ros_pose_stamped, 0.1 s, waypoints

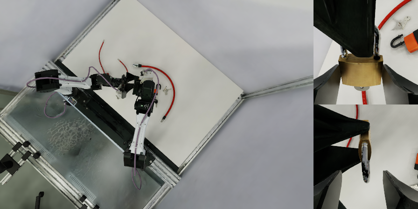R 312 -32 216, 32 66 -68, 67 -67 -33, 49. L 324 5 178, 59 -80 -13, -64 -36 -68, 48. Camera 235 -235 1277, 6 5 -100, 66 -75 0
right_pose: {position: {x: 0.3120, y: -0.0324, z: 0.2164}, orientation: {x: -0.868, y: -0.292, z: -0.282, w: 0.286}}
right_gripper: {position: 0.0490}
left_pose: {position: {x: 0.3243, y: 0.0048, z: 0.1781}, orientation: {x: 0.501, y: -0.562, z: 0.655, w: 0.062}}
left_gripper: {position: 0.0483}

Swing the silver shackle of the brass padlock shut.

right_pose: {position: {x: 0.3186, y: -0.0271, z: 0.2154}, orientation: {x: -0.868, y: -0.288, z: -0.290, w: 0.282}}
right_gripper: {position: 0.0503}
left_pose: {position: {x: 0.3245, y: 0.0055, z: 0.1790}, orientation: {x: 0.502, y: -0.560, z: 0.657, w: 0.058}}
left_gripper: {position: 0.0048}
